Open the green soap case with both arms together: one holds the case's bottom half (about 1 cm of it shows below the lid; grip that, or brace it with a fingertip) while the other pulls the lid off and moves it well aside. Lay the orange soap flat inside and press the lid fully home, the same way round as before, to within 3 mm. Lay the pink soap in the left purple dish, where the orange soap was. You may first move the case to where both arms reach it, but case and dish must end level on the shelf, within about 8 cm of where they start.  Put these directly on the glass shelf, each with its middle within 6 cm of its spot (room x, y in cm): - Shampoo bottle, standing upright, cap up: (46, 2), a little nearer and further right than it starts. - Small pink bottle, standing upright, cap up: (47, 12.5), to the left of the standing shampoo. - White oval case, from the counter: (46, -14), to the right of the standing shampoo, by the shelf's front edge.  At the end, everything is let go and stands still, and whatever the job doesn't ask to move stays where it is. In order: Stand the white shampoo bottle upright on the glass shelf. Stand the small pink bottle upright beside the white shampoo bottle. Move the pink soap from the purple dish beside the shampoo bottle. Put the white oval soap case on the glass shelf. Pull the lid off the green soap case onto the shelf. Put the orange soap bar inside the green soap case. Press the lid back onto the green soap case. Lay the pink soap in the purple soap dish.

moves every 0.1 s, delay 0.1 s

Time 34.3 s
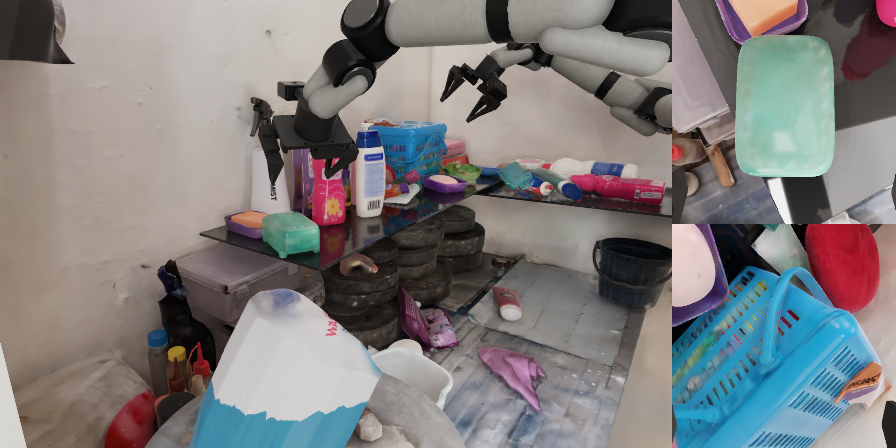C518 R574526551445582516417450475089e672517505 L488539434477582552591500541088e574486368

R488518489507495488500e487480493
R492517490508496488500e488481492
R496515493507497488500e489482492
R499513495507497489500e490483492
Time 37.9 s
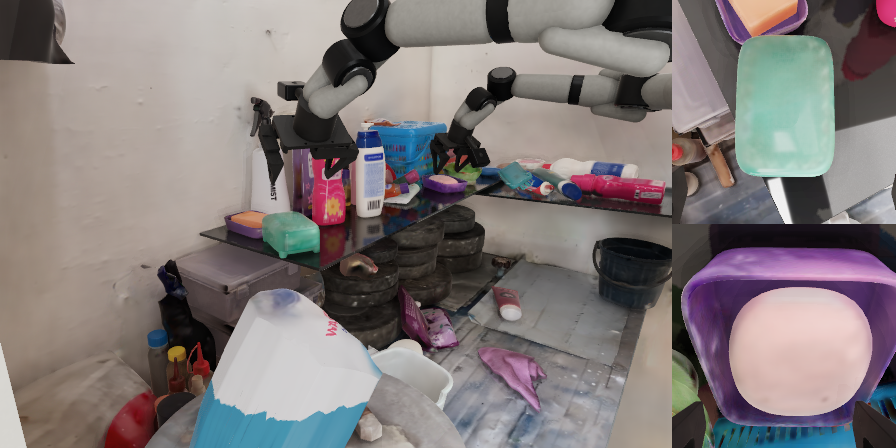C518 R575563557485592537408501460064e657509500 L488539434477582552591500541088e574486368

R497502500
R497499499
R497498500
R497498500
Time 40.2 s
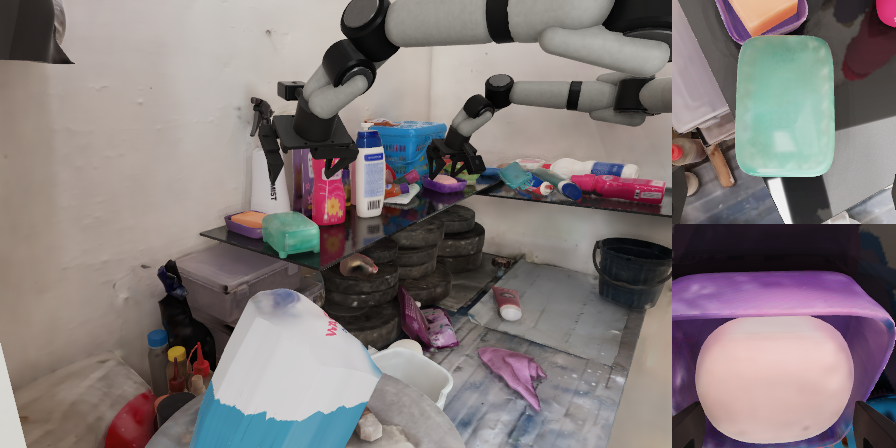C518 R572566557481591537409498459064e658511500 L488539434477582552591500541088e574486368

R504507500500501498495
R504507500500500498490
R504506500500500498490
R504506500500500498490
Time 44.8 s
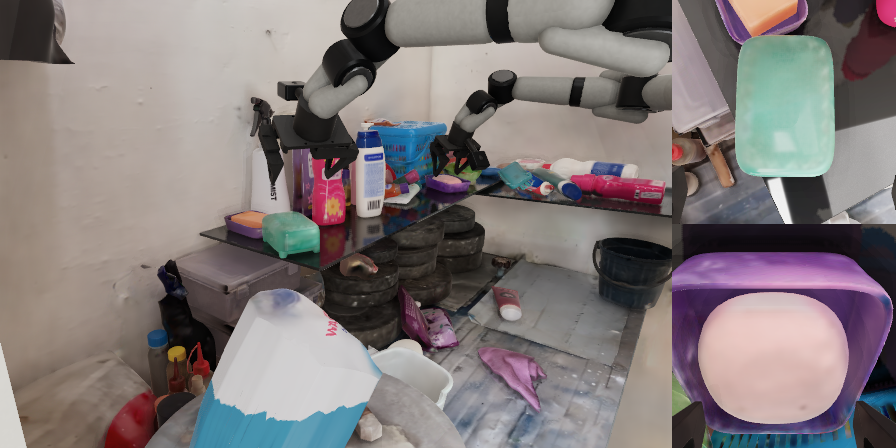C518 R575564557484591537408500461064e659510500 L488539434477582552591500541089e574486368

hold
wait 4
R501502500
R502504500
R502506500
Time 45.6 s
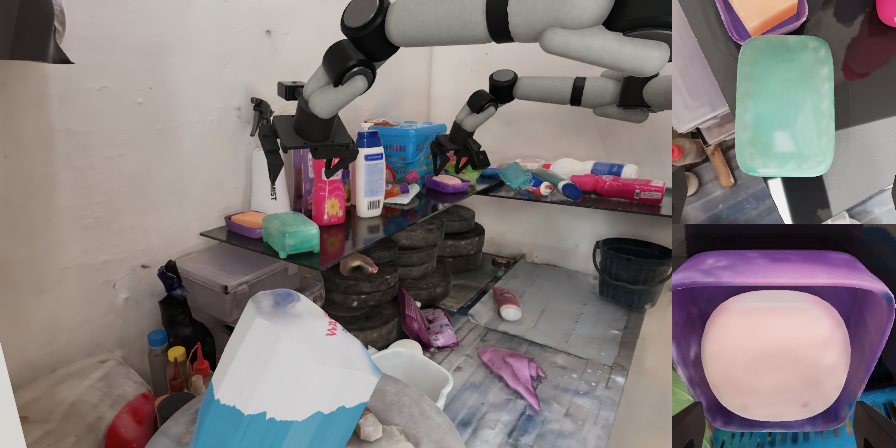C518 R575563557483591537408499460064e659510500 L488539434477582552591500541089e574486368

R501508500
R502511500
R502511500
R502510500
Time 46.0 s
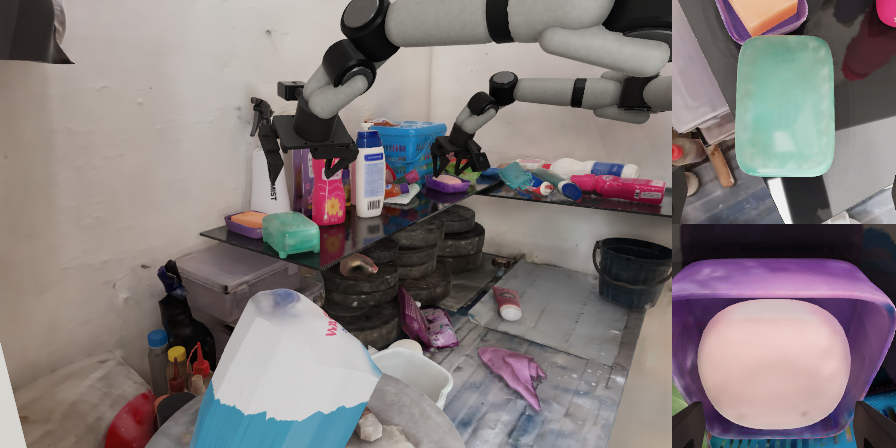C518 R575565557482591537408499460064e660510500 L488539434477582552591500541089e574486368

R502510501
R501508500
R502506500
R501504500
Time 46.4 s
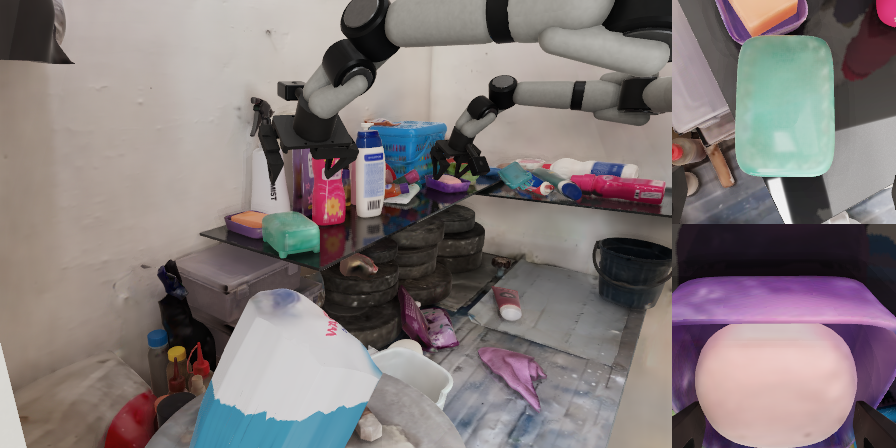C518 R575567557483591537408499460064e660511500 L488539434477582552591500541089e574486368

R501503500
R501503500
R501503500
R501503500
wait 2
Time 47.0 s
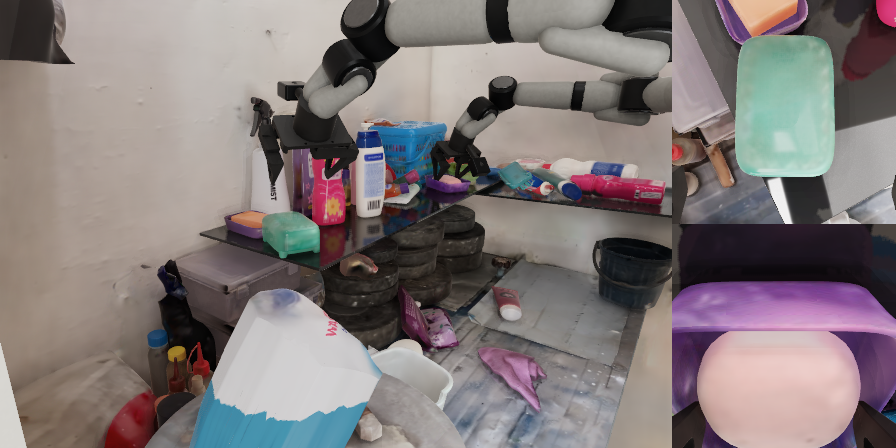C518 R576568557483591537408499460064e660511500 L488539434477582552591500541089e574486368

hold
hold
R500500500500500499495
R500500500500500499495
R501500501500500500490
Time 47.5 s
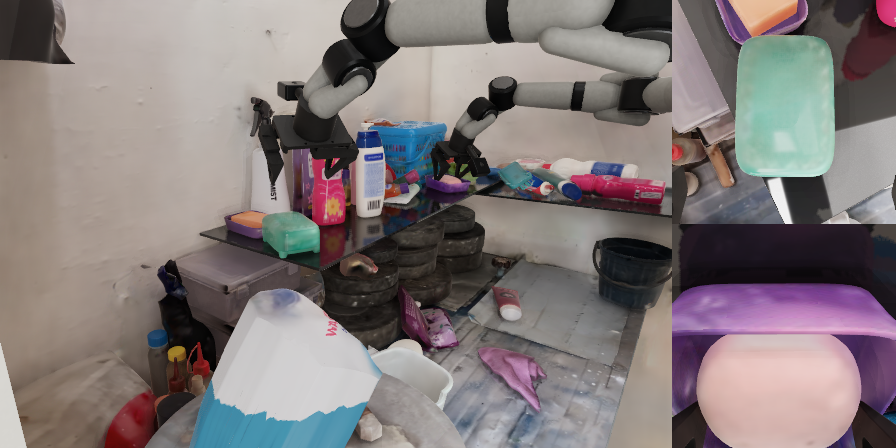C518 R576568557483591537408499460063e660511500 L488539434477582552591500541089e574486368

R501500501500500500495
R501500501500500500495
R500477498500500500495
R499453497500500500505
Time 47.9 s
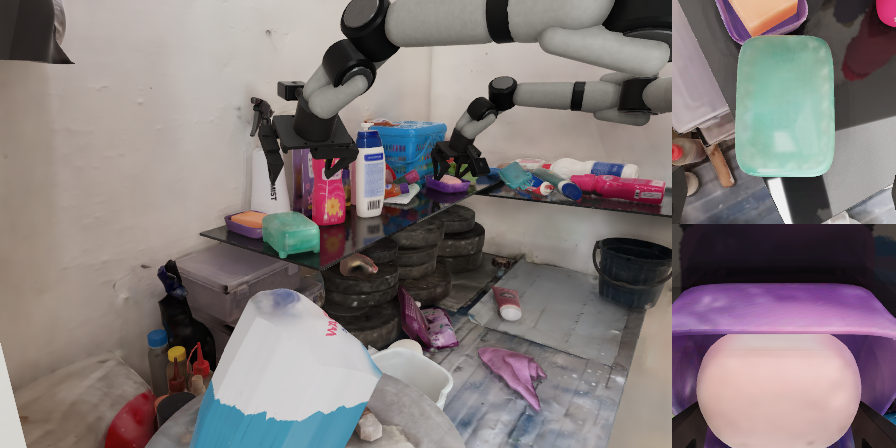C518 R577567557484592537408500460063e660510500 L488539434477582552591500541089e574486368

R493454485
R483464472501501503500
R484481465
R489494467
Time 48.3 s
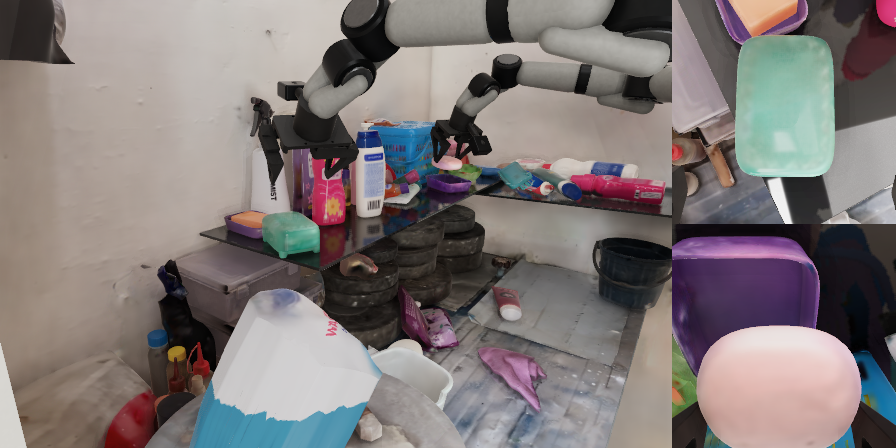C518 R572554548484591537408499460063e660504498 L488539434477582552591500541089e574486368

R489498467
R488497466
R493496478
R493496479500501501500
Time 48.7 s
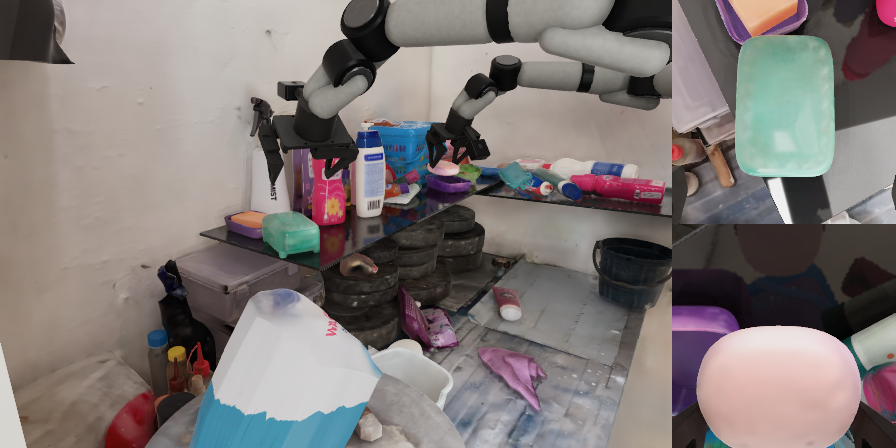C518 R567554535483592537409500460063e661503497 L488539434477582552591500541089e574486368

R492498473
R488500463500501500500
R491498475
R490498475
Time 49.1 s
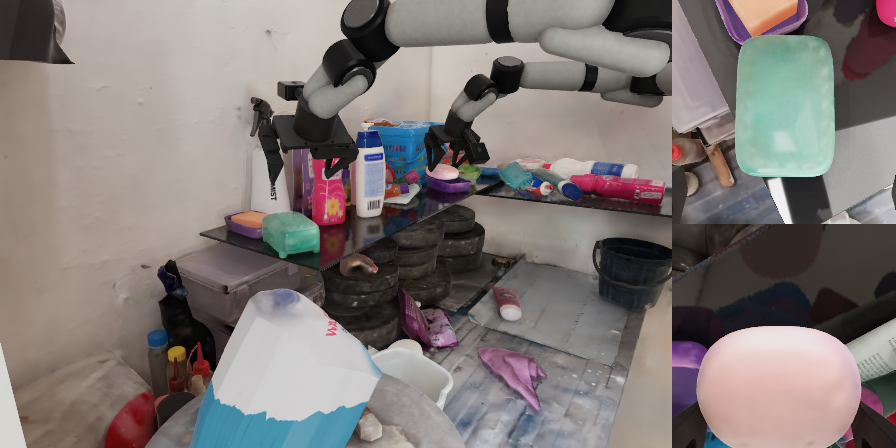C518 R564554525484591537407499462063e661501496 L488539434477582552591500541089e574486368

R489499470
R488500463
R490498472
R489499475500500500500
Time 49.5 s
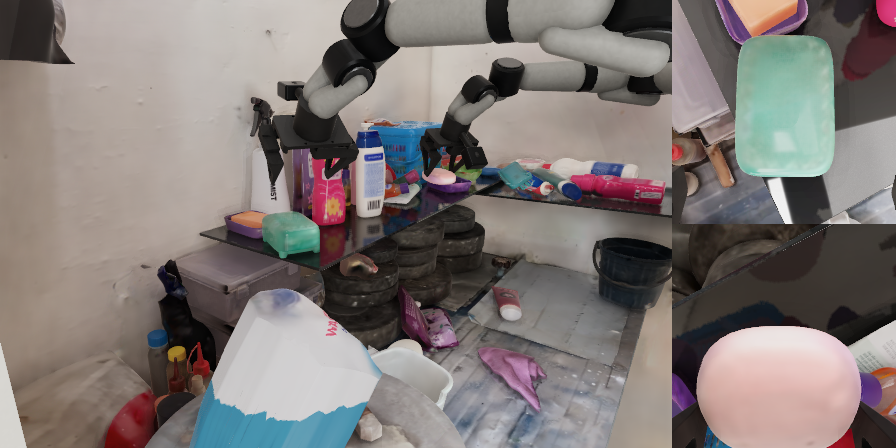C518 R560555514484591537408499462063e658500495 L488539434477582552591500541089e574486368

R486501472e486493492
R483503465e482492490
R485499472
R482498479500500501500
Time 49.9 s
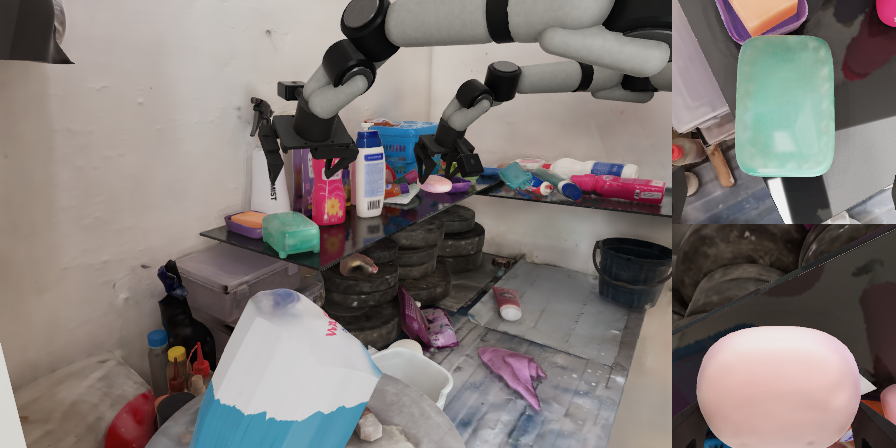C518 R554556503485591538407500462063e652500492 L488539434477582552591500541089e574486368

R478504479
R474507475
R481505478e480498490
R485507487e484497490
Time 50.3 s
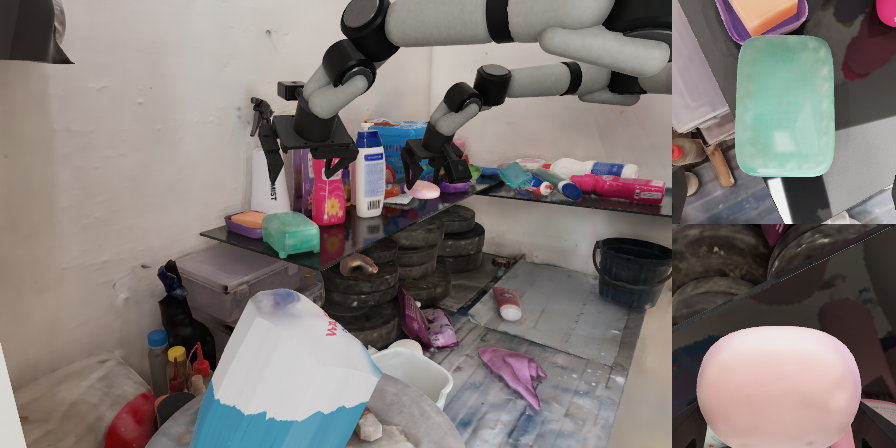C518 R546559495486592537407501463063e645501490 L488539434477582552591500541089e574486368

R486508492
R485508492
R487509489
R490508492
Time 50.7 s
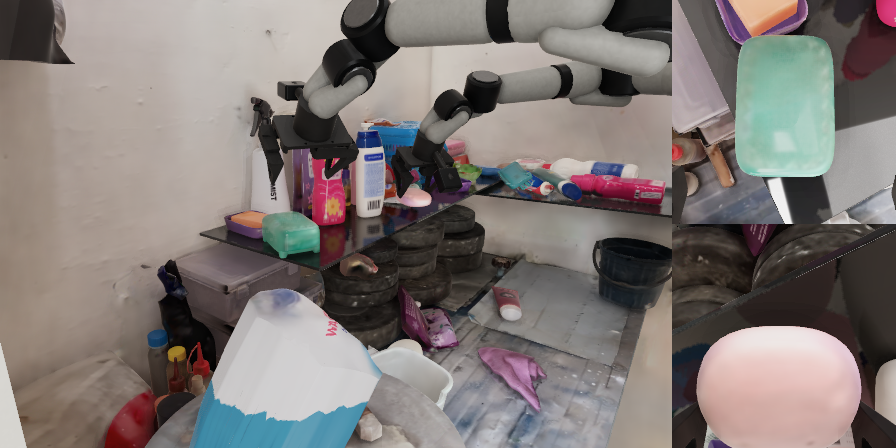C518 R542562493486592538407500464063e639501488 L488539434477582552591500541089e574486368

R494504497
R497504498
R498506500e498496496
R499508500e498496496
